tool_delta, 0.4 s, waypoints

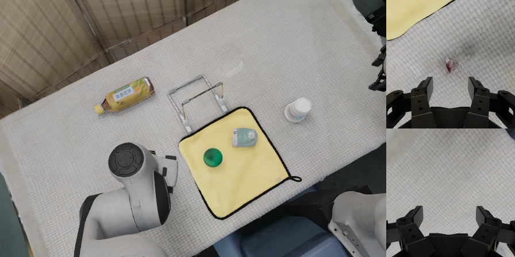R 550 863 395, 0 100 0, -27 0 -96, 72. L -118 914 91, 3 100 -1, -9 -1 -100, 48. Camera 1018, 0 97 26, 100 0 0

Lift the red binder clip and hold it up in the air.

R500500500500500500499 L502497528501497501501
